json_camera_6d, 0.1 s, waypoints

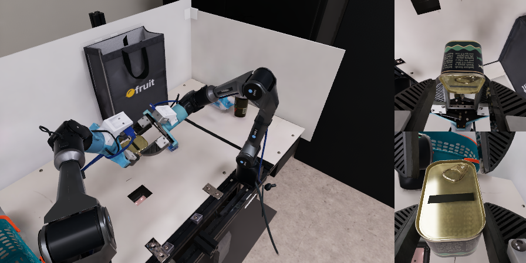R -194 46 869, -74 63 -23, -67 -68 29, 53. L -218 53 821, 30 17 94, -66 -67 34, 63. Camera 804, 0 -75 -66
{"right": {"position": [-0.194, 0.046, 0.869], "rotation": [-0.034, -0.370, -0.928, -0.673, -0.678, 0.295], "gripper": 0.053}, "left": {"position": [-0.218, 0.053, 0.821], "rotation": [-0.684, 0.723, 0.092, -0.663, -0.670, 0.335], "gripper": 0.063}}

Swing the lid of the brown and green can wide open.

{"right": {"position": [-0.194, 0.046, 0.869], "rotation": [-0.025, -0.367, -0.930, -0.678, -0.677, 0.286], "gripper": 0.012}, "left": {"position": [-0.218, 0.053, 0.821], "rotation": [-0.691, 0.718, 0.087, -0.662, -0.677, 0.322], "gripper": 0.033}}
